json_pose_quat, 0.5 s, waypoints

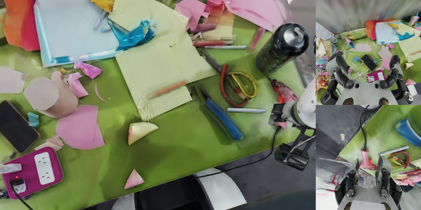R 223 -344 59, 0 1 -100, 63 77 1, 54. L 460 343 291, 78 -22 -58, -26 -97 1, 120. Camera 215 2 872, 18 -6 -98, -31 -95 0
{"right": {"position": [0.223, -0.344, 0.059], "rotation": [0.002, -0.337, -0.941, -0.004], "gripper": 0.054}, "left": {"position": [0.460, 0.343, 0.291], "rotation": [0.065, 0.882, -0.115, 0.453], "gripper": 0.120}}

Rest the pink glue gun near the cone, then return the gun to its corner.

{"right": {"position": [0.220, -0.360, 0.059], "rotation": [-0.002, -0.329, -0.944, -0.002]}}
